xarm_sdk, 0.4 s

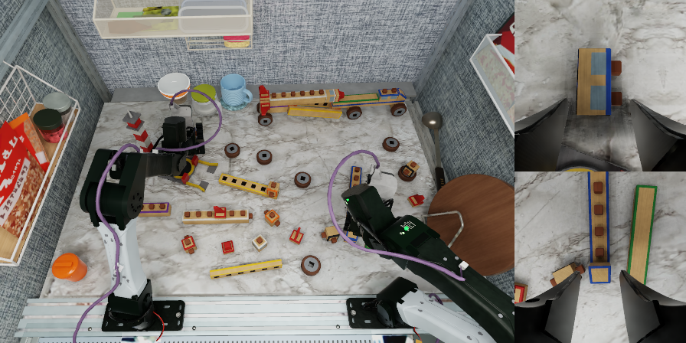R 210 -248 106, 68 -17 -71, -26 -97 -1, 43. L 538 243 23, 86 -1 -50, -1 -100 0, 65. Camera -117 3 859, 54 1 -84, -1 -100 -2
right.set_servo_cartesian([209.5, -248.2, 105.6, -178.9, -44.8, -15.8])
right.set_gripper_position(433)
left.set_servo_cartesian([538.1, 243.1, 23.1, -179.9, -59.7, -0.6])
left.set_gripper_position(655)

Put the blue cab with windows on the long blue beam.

left.set_servo_cartesian([540.3, 243.0, 24.8, -179.7, -60.3, -1.1])
left.set_gripper_position(611)
